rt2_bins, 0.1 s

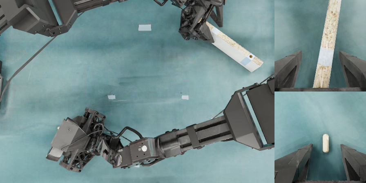R -94 199 13, 33 79 -52, 92 -39 -1, 36. L 173 -210 38, -38 -67 -64, -88 48 2, 47. Camera -139 2 687, 22 1 -98, 0 -100 0

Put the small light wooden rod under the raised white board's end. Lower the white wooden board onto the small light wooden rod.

0 128 128 128 128 128 128 107 128 128 129 128 128 128 65
